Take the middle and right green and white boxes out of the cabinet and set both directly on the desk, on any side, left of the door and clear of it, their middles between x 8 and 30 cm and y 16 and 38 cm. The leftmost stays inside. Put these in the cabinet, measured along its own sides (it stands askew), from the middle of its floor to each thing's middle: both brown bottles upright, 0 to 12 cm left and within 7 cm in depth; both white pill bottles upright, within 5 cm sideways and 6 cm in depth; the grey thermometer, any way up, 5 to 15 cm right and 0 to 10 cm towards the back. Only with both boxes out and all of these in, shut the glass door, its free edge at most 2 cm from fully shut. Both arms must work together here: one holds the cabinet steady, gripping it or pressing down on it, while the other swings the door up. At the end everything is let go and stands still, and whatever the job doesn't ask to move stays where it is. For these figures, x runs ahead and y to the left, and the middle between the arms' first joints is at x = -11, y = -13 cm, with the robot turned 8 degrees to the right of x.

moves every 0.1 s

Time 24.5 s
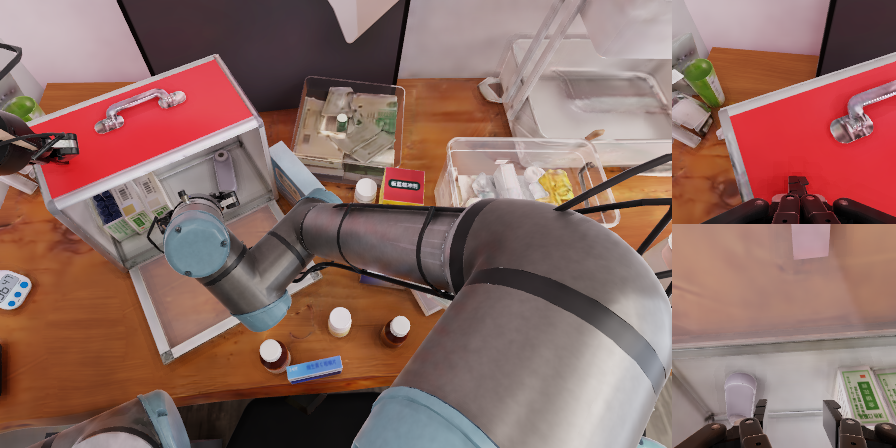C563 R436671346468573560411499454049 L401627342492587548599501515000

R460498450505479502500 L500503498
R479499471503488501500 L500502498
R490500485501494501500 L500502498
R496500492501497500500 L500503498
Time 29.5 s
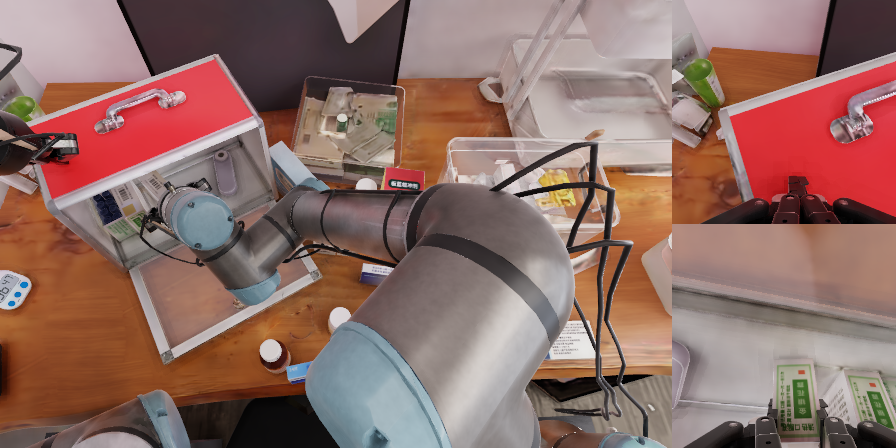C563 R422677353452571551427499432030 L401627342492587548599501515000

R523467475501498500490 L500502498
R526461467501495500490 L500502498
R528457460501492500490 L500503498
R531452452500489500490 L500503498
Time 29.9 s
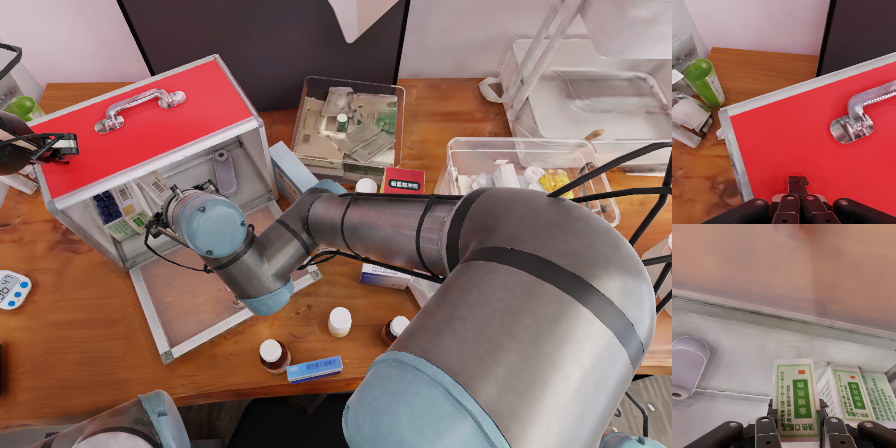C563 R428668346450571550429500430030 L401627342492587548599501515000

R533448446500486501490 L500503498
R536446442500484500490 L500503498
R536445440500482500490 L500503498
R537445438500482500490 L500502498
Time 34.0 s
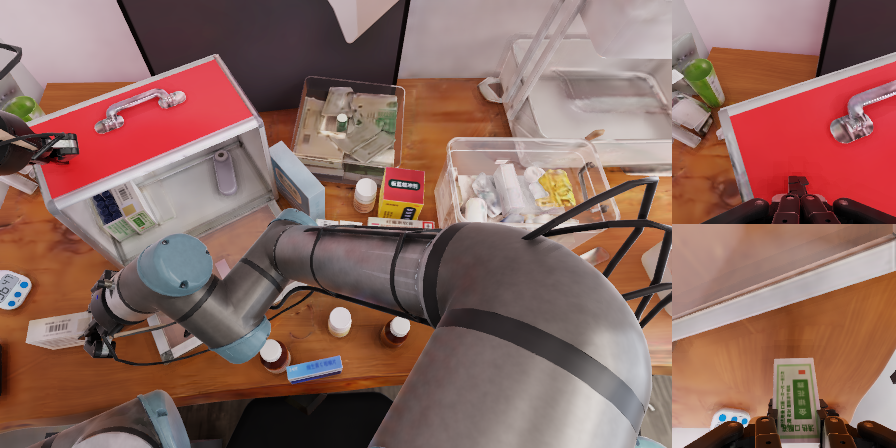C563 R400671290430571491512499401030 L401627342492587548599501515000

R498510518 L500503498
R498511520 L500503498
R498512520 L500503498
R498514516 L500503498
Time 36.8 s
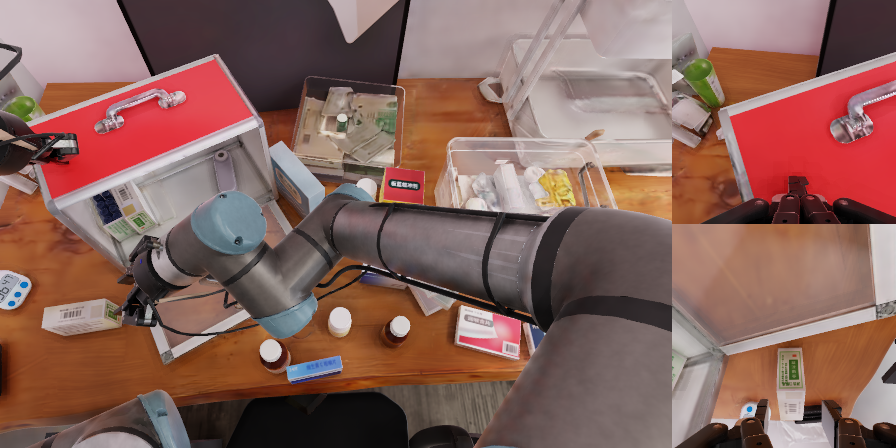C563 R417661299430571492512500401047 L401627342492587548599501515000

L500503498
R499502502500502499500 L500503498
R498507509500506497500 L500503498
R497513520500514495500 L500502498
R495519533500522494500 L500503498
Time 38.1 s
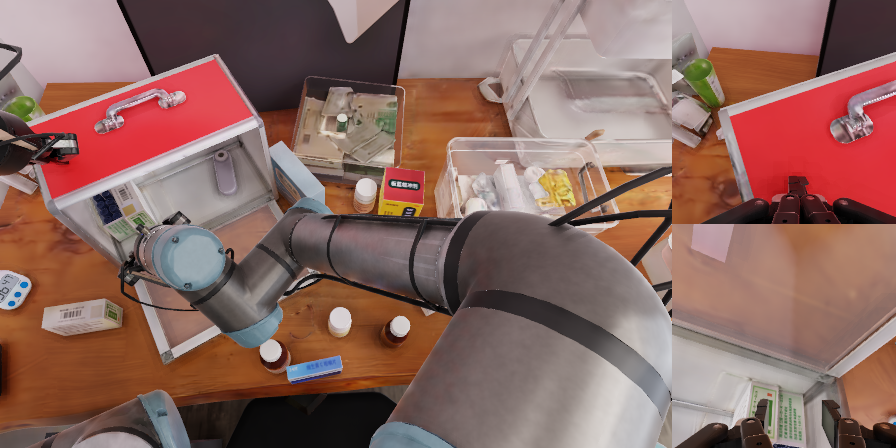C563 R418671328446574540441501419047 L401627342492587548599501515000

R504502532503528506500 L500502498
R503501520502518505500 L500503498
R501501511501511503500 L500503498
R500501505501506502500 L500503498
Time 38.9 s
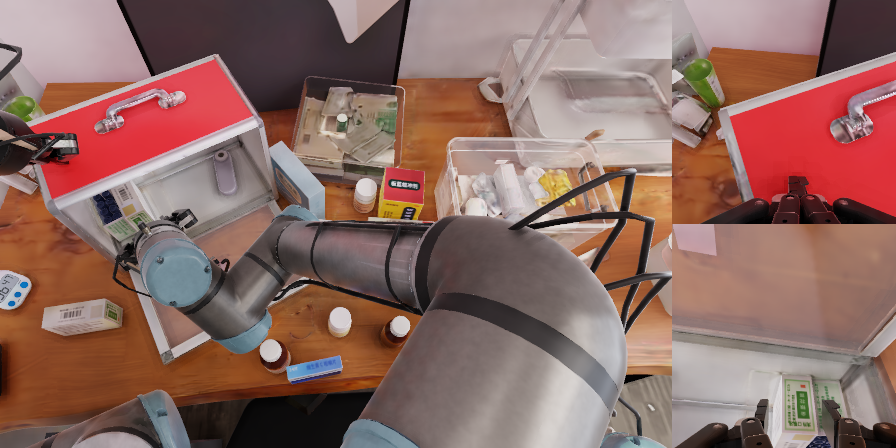C563 R419671335453571553425500433047 L401627342492587548599501515000

L500503498
L500502498
L500502498
L500503498
R497502503500500500511 L500503498
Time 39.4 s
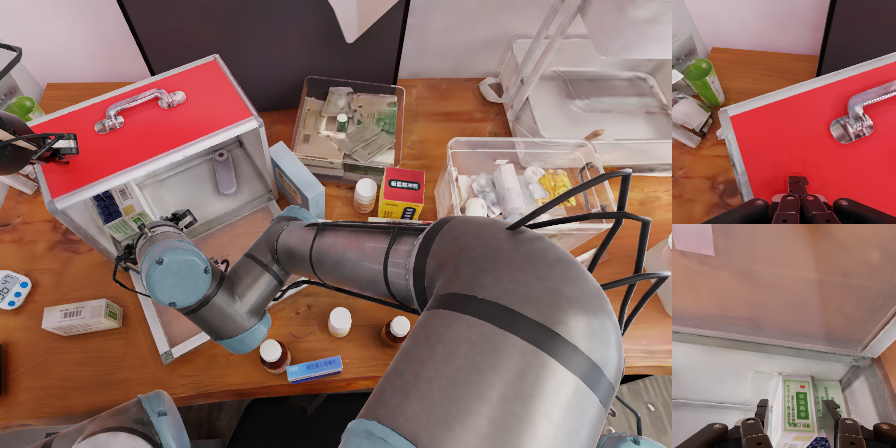C563 R418671335453570553426500433047 L401627342492587548599501515000

R493504506500501500511 L500503498
R490507510500503500511 L500503498
R488509512499504500511 L500503498
R487510514499505500500 L500502498
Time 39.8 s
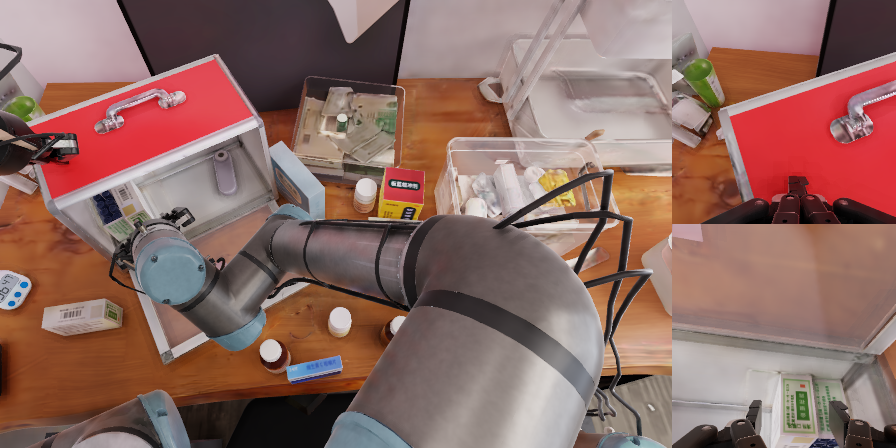C563 R416673336453571553425500434058 L401627342492587548599501515000

R487510514500504500500 L500503498
R487511515500504499500 L500503498
R487511515 L500503498
R488511515 L500503498
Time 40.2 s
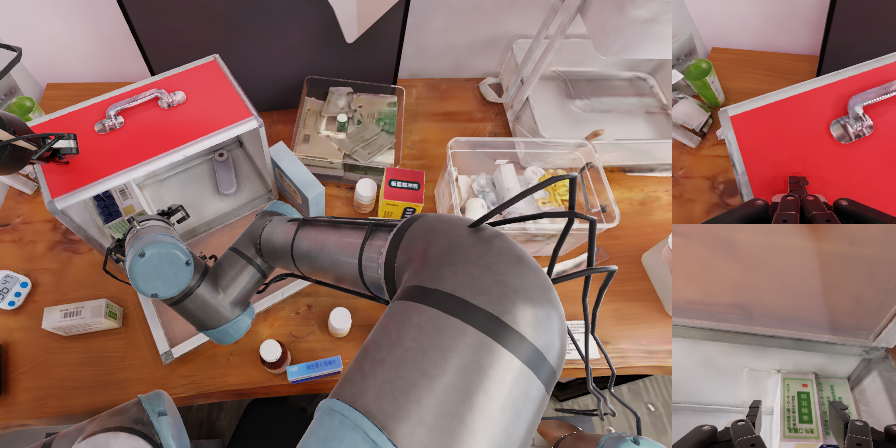C563 R413675340455571555423500437058 L401627342492587548599501515000

R488511514 L500503498
R490509512 L500503498
R492508511 L500503498
R495506509 L500502498
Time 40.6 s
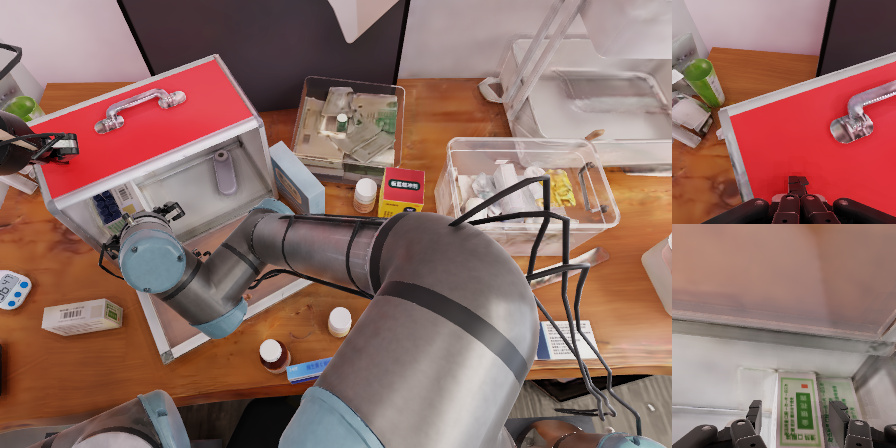C563 R410677343456571555422500437058 L401627342492587548599501515000

R498504507 L500502498
R502502507500498500500 L500503498
R505501508500495500500 L500503498
R507501509500493500500 L500503498
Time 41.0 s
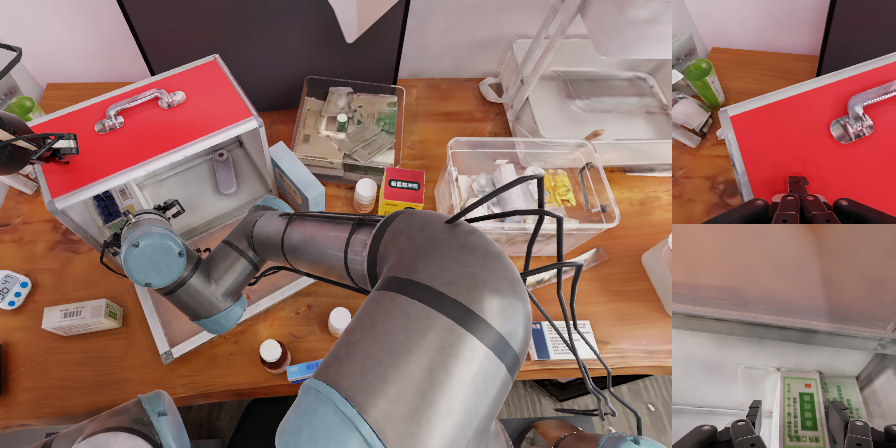C563 R410678344455571554423500436058 L401627342492587548599501515000

R510501510500491500500 L500503498
R510499511500490501500 L500503498
R511498511500490501500 L500503498
R511498511500490501500 L500503498
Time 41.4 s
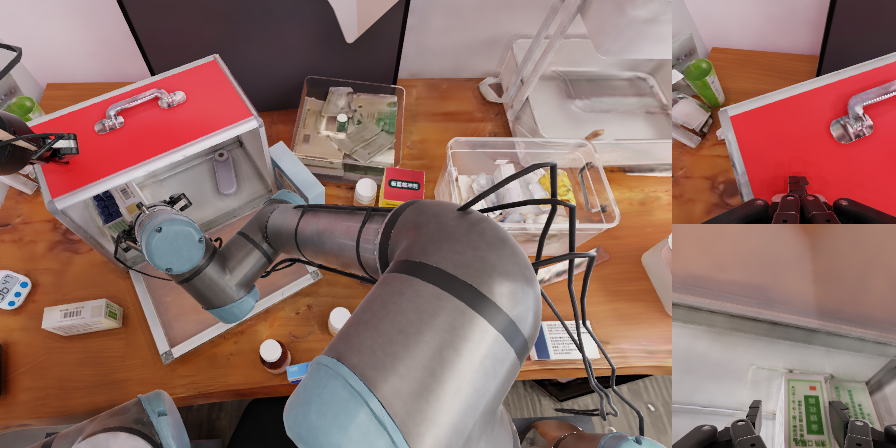C563 R412679346451571550429500430058 L401627342492587548599501515000

R511498511500490500500 L500503498
R509498509500493500500 L500503498
R506498507500495500500 L500502498
R501497507 L500502498
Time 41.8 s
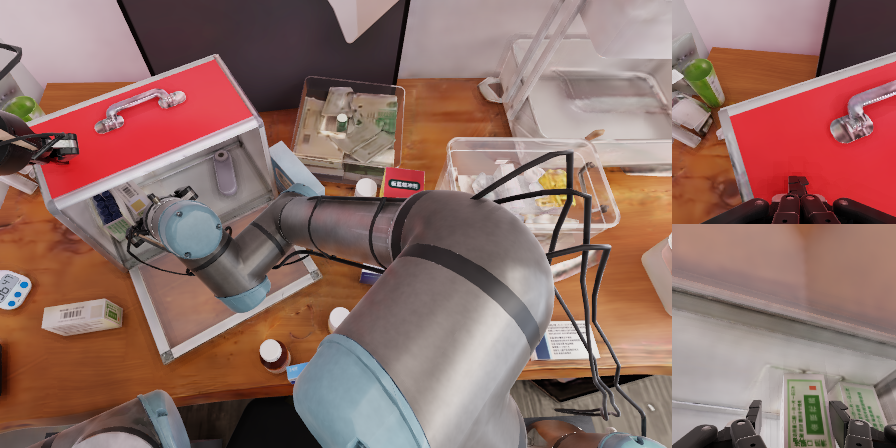C563 R414679348447571547434500425058 L401627342492587548599501515000

R497497507 L500503498
R494497508 L500503498
R491497509 L500503498
R490499510 L500503498
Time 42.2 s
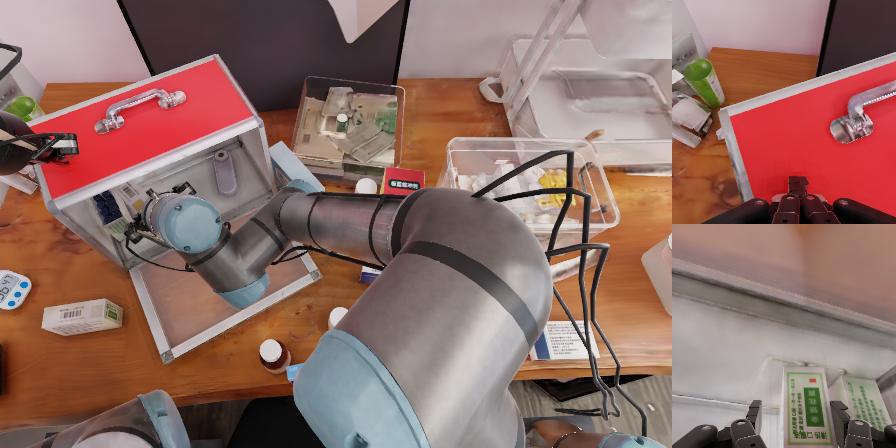C563 R413678350447571546434500425058 L401627342492587548599501515000

R490499510 L500503498
R492499508 L500503498
R495499506 L500503498
R497500504500500500460 L500503498
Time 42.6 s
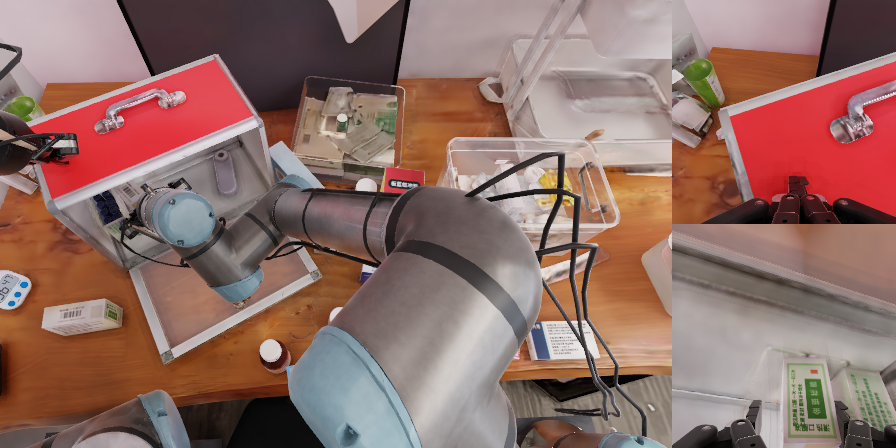C563 R411677352447571546434500425058 L401627342492587548599501515000

R499500502500500500460 L500502498
R500501501500500500460 L500502498
L500503498
R501501501500500500460 L500503498
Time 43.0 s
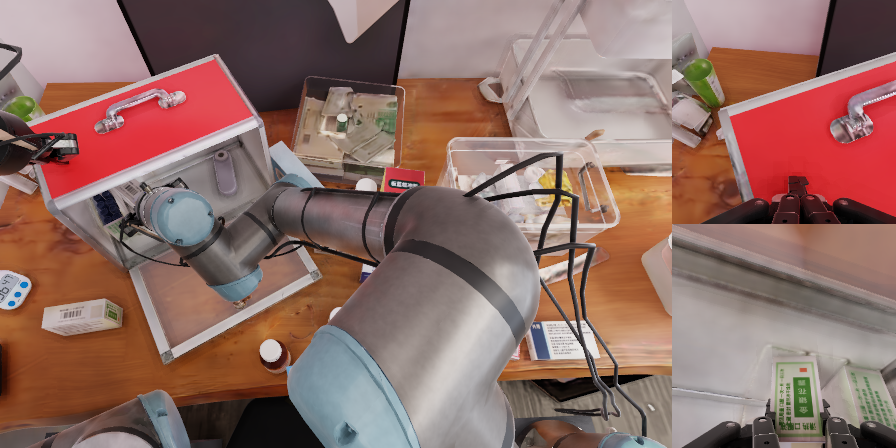C563 R410677352446571546435500424033 L401627342492587548599501515000

R501501501500500500467 L500503498
R508492495500500500467 L500503498
R515484489500501500467 L500503498
R522475481500499500490 L500502498
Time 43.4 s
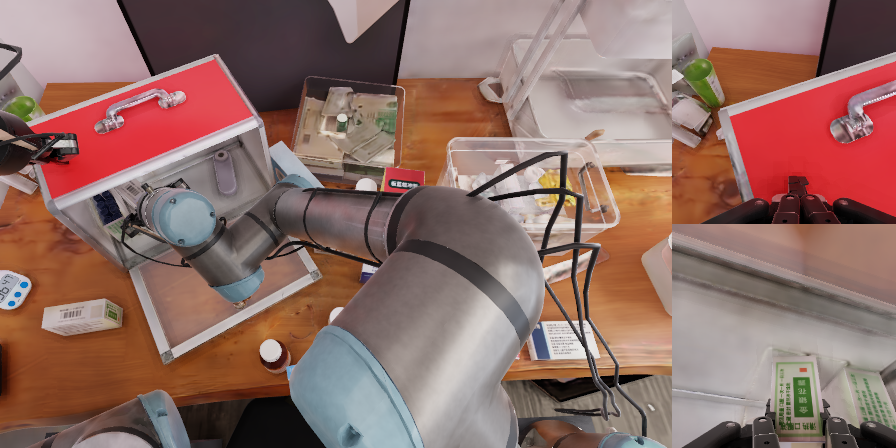C563 R412677351447571546435500424033 L401627342492587548599501515000

R526467476500498500490 L500503498
R529461470500491500490 L500503498
R531458465500485500490 L500503498
R532456461500479500490 L500503498
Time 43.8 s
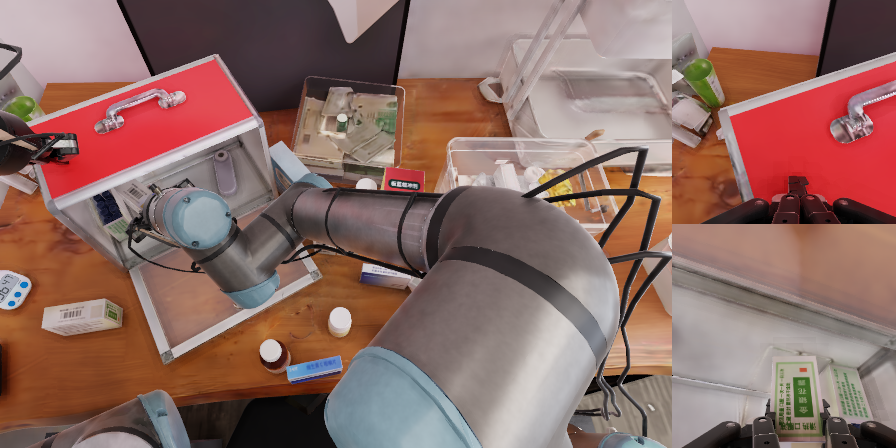C563 R418669344444571543439500421033 L401627342492587548599501515000

R533456458500474500490 L500502498
R533456456500472501490 L500502498
R533456455500470501490 L500503498
R533457455500469501490 L500503498
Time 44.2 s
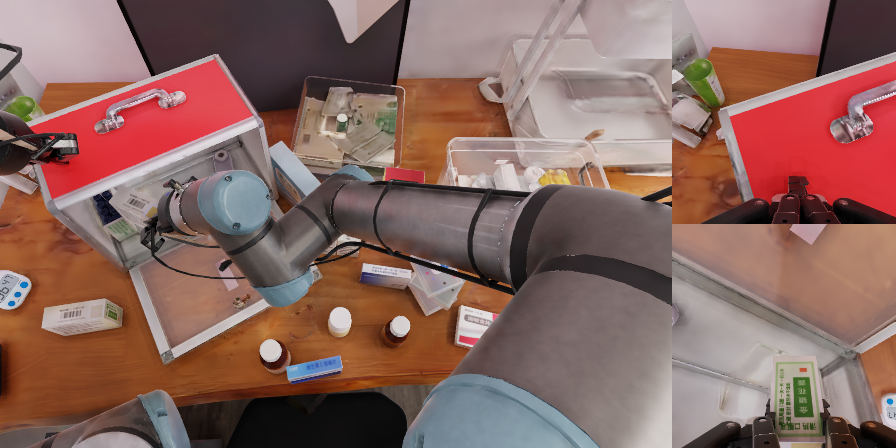C563 R425658334436571529459500409033 L401627342492587548599501515000

R532457455500469501490 L500503498
R530461459501472501490 L500503498
R527464463501475501490 L500503498
R519474473501482501490 L500502498
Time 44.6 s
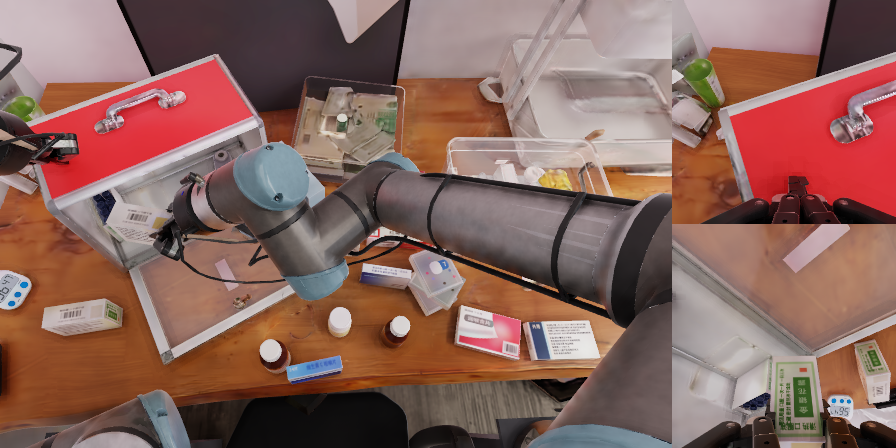C563 R432649324431571513481500402033 L401627342492587548599501515000

R513482482500488500490 L500503498
R507489489500493500490 L500503498
R504494494500497500490 L500503498
R502496497 L500503498
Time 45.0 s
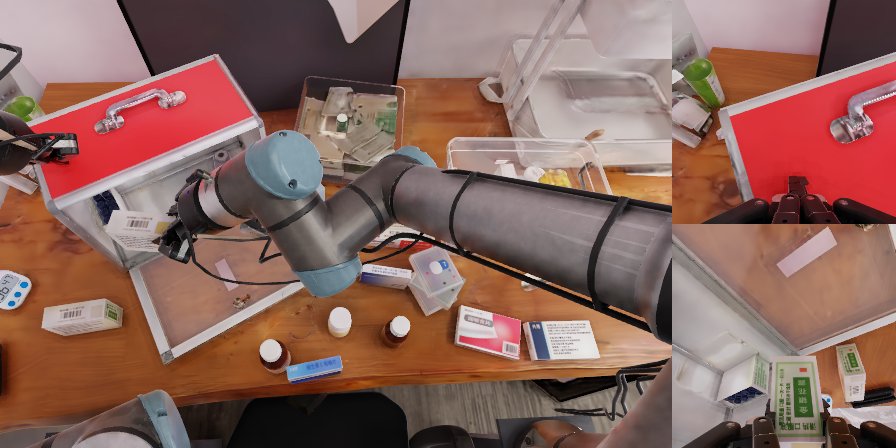C563 R435646321430571507489500401033 L401627342492587548599501515000

R501498498 L500503498
R501498499 L500502498
L500502498
L500503498
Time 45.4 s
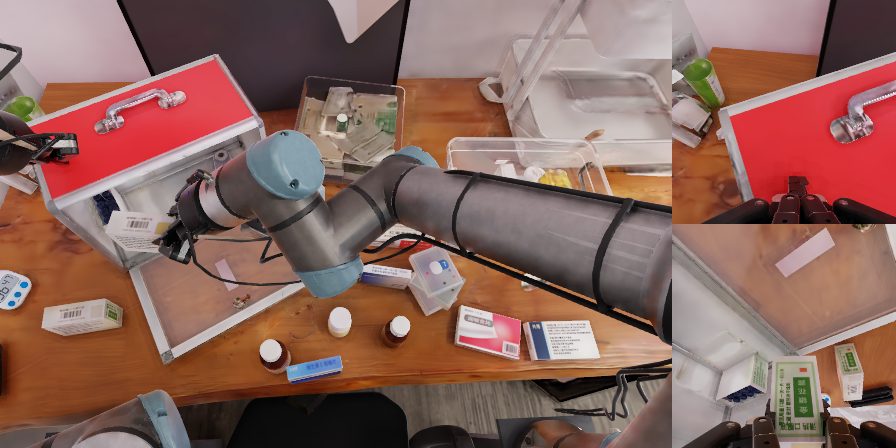C563 R435646321430571507489500401033 L401627342492587548599501515000

L500503498
R481509477500492500490 L500503498
R443528421500475500490 L500503498
R411547362500458500490 L500503498
R419544372500461500490 L500503498
R440534399500470500490 L500502498
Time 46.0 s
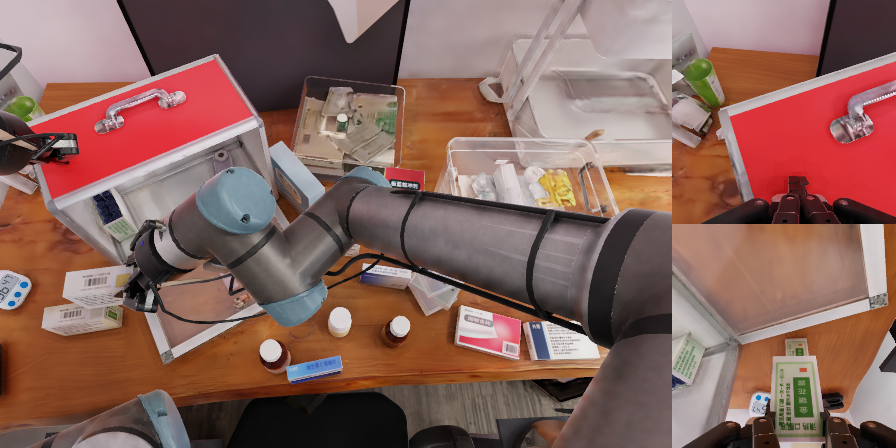C563 R419653298430571490514500401033 L401627342492587548599501515000

R453530409500474500490 L500502498
R470521439500483500490 L500503498
R480515457500488500490 L500503498
R488509474500493500490 L500503498
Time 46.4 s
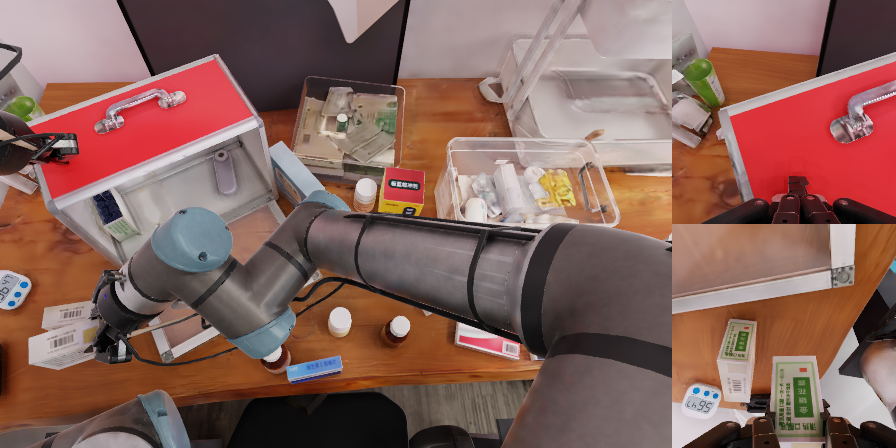C563 R410659282433571479530500405033 L401627342492587548599501515000

R493506486500496500490 L500503498
R496503493 L500503498
R498503496 L500503498
R499502498 L500503498
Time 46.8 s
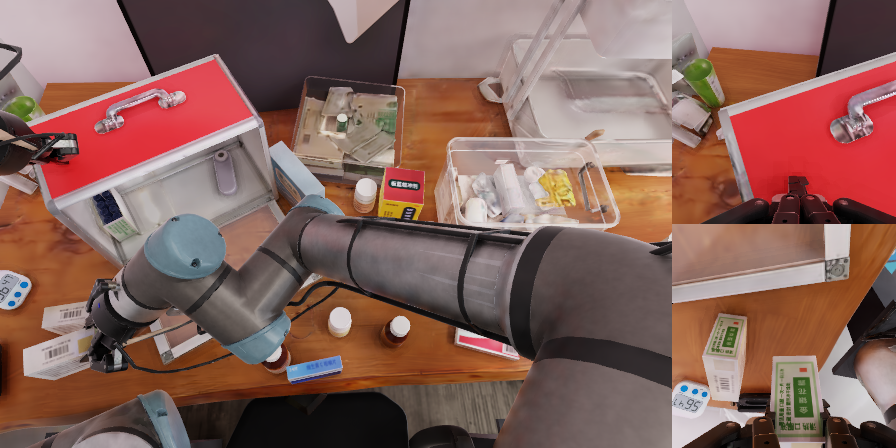C563 R409660279433571477533500405033 L401627342492587548599501515000

L500502498
L500502498
L500503498
L500503498
L500503498
R500505501 L500503498
R500510501 L500503498
R500515501 L500502498
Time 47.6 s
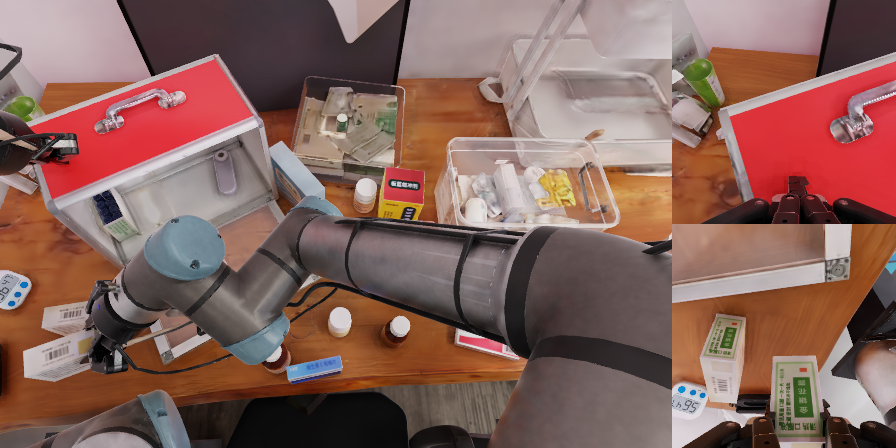C563 R409661279433571477533500406033 L401627342492587548599501515000

R500519501 L500503498
R501521501 L500503498
R501522500 L500503498
R501523500 L500503498
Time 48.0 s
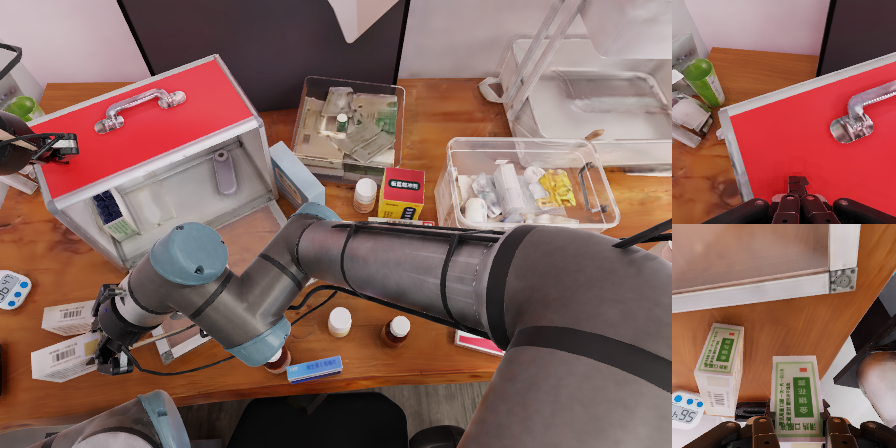C563 R409665279433571477533500406033 L401627342492587548599501515000

R501523500 L500503498
R501523501 L500503498
R501523501 L500502498
R501523501 L500503498
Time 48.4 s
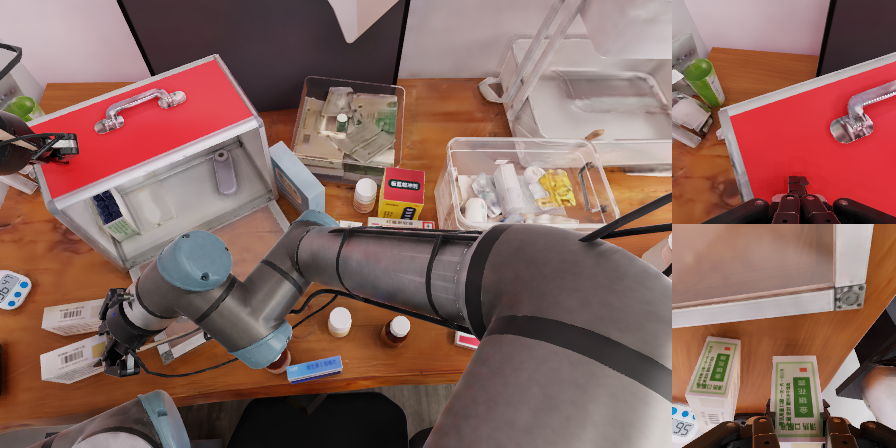C563 R409671279433571477533500406033 L401627342492587548599501515000

R500523501 L500503498
R500522501 L500503498
R500520500 L500503498
R501517500 L500503498
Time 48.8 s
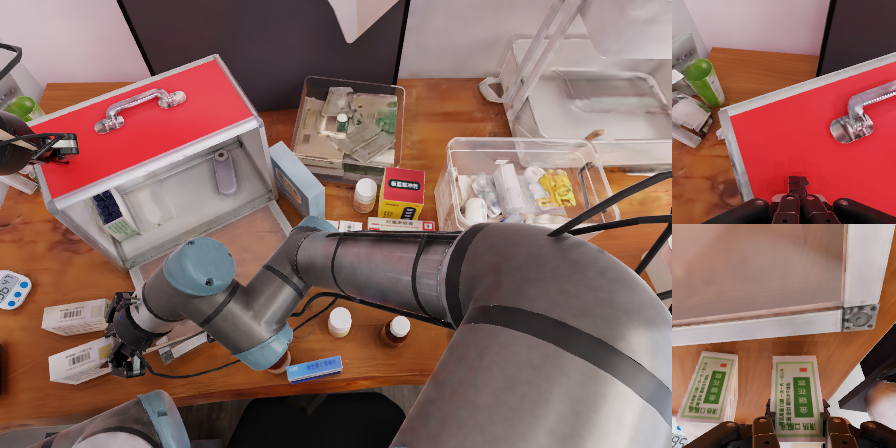C563 R409676279433571477533500406033 L401627342492587548599501515000

R501514500 L500503498
R501510500 L500503498
R501506500 L500502498
R501504500500501500517 L500503498
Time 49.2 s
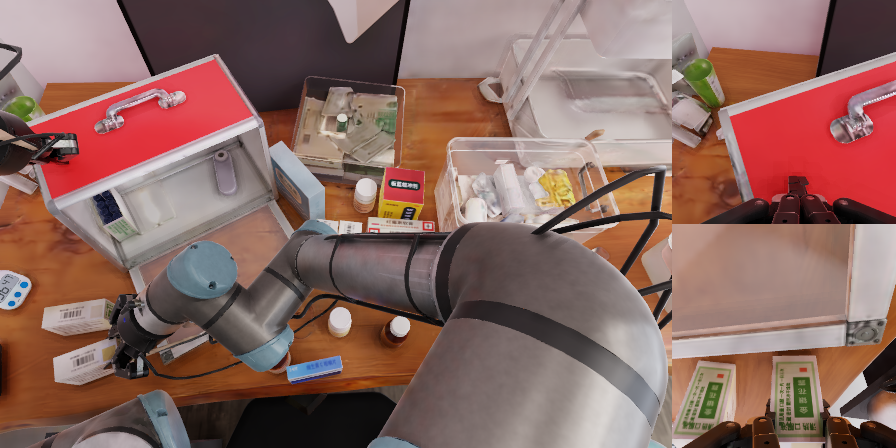C563 R409678279433571477533500406033 L401627342492587548599501515000

R501503500500501500517 L500503498
R501502500500501500517 L500503498
R500501500500500500517 L500503498
R503485501500500500513 L500503498
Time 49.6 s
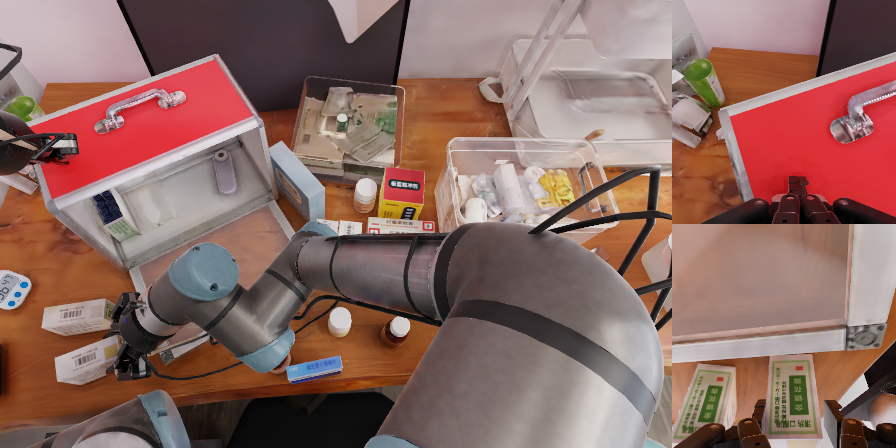C563 R409679279433571477532500405050 L401627342492587548599501515000

R505470502 L500502498
R508451503 L500502498
R510436504 L500502498
R511428504 L500503498
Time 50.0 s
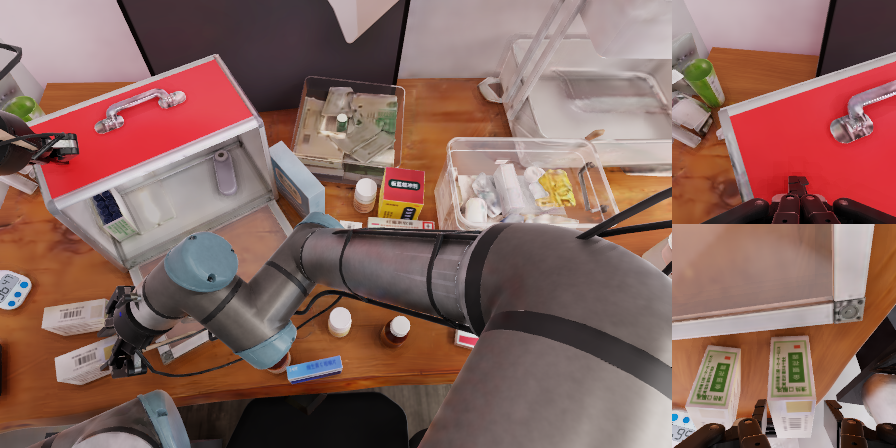C563 R411670279433571477532500405050 L401627342492587548599501515000

R512423505 L500503498
R512426504 L500503498
R511429505 L500503498
R508447503 L500503498
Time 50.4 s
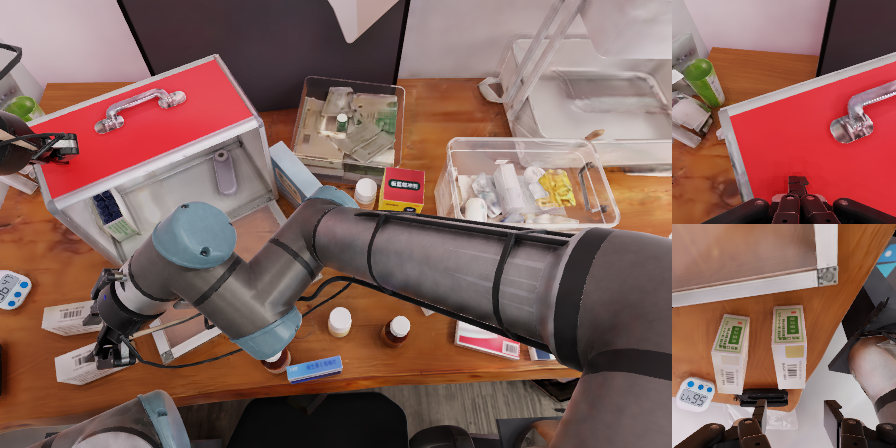C563 R413653280433571477532500405050 L401627342492587548599501515000

R506463502 L500503498
R503478501 L500503498
R501487501 L500503498
R500492501 L500503498
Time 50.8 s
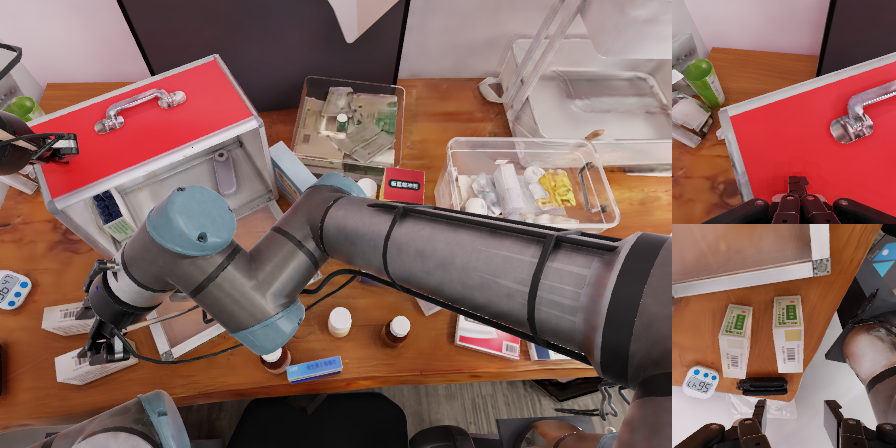C563 R415647281433571477532500405050 L401627342492587548599501515000

R500494501 L500502498
R500496501 L500502498
R500497500 L500503498
L500503498
